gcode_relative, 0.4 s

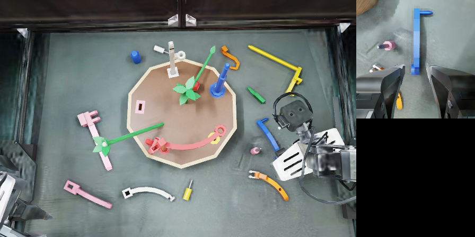R 64 -239 63, 21 12 -97, 45 -89 -1, 30. L -76 248 212, -20 -46 -87, 93 -37 -1, 24. Camera 2 5 718, 22 1 -98, -1 -100 -1

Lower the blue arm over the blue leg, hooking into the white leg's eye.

T1 G91 G1 X1.7 Y2.1 Z-8.8 A0.0 B0.0 C0.0 S29.7
T2 G91 G1 X0.0 Y0.0 Z0.0 A0.0 B0.0 C0.0 S24.4
